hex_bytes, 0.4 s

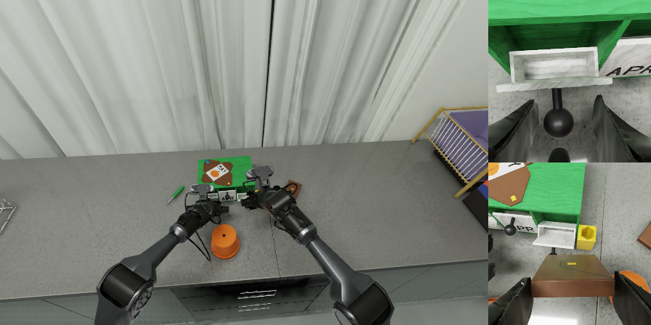R 55 666 449, -16 76 63, 97 2 23, 58. L -128 810 499, 3 76 65, 100 -1 -4, 39. Camera 854, 0 75 66, 100 0 0

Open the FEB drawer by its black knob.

7F980B80580080080085B7FB8058028048007EE9EF
